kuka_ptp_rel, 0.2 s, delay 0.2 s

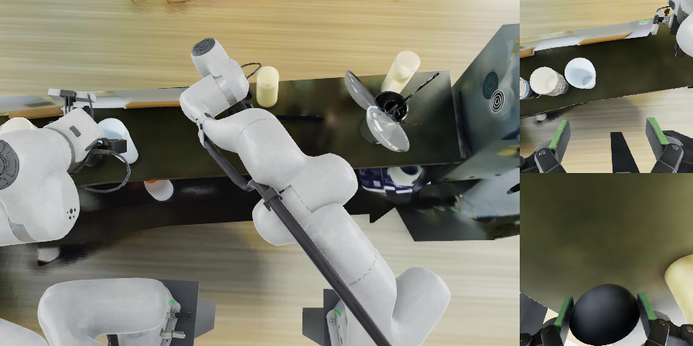R joints 50 57 -23 -66 9 105 -39, 593 57 63, -10 -30 -95, 95 -32 0, 78. L joints 5 -64 6 -162 1 127 11, 348 361 396, 49 0 -87, 0 -100 -1, 91. Camera 14 -11 1188, 33 1 -94, 5 -100 1

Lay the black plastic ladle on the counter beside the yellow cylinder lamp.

R: PTP_REL {A1 -0.02, A2 -0.09, A3 0.04, A4 -0.19, A5 -0.02, A6 0.16, A7 -0.05}
R: GRIP(90.8)
